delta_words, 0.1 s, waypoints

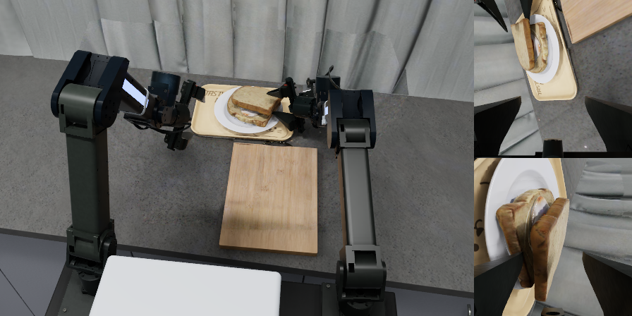R 99 938 1031, -74 36 56, -27 -93 25, 63. L -105 863 896, 37 68 63, -34 73 -59, 83. Camera 1015, 0 75 66, 100 0 0

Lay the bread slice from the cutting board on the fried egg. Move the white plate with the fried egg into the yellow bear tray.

R right 34 up 40 near 23 tipaway 1 close 1 L down 1 tipaway 0 open 1
